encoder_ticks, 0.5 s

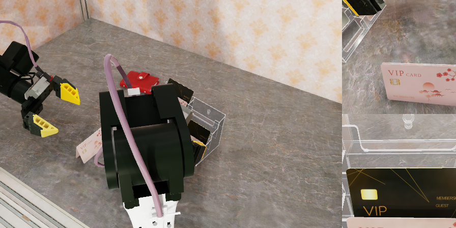R joints 44 106 40 30 46 30, 370 -111 58, 90 -12 -41, -15 -99 -3, 92. L joints 6 85 29 -5 69 70, 251 159 86, 20 -92 -33, -98 -16 -15, 92. Camera -122 -392 652, 62 40 -68, 54 -84 0
2547,3251,2502,2387,2568,2384,92,2119,3018,2373,1987,2837,2847,92

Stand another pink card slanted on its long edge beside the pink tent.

2535,3282,2507,2388,2567,2385,93,2119,3018,2373,1987,2837,2847,93
